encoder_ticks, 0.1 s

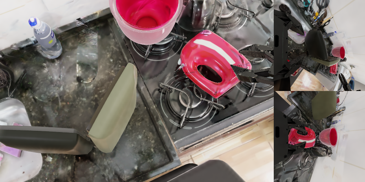R joints 17 -15 -37 -145 17 60 82, 356 -351 188, 67 42 -61, 53 -85 -1, 49. L joints 54 43 74 -156 45 58 -53, 283 312 250, 51 -49 -71, -73 -68 -5, 90. Camera 153 51 1039, 26 -12 -96, -41 -91 0
2245,1877,1622,402,2241,2730,2979,49,2658,2539,2887,278,2560,2711,1450,90

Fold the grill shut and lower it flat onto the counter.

2262,1856,1683,338,2252,2767,2982,31,2667,2685,2925,344,2555,2684,1364,89
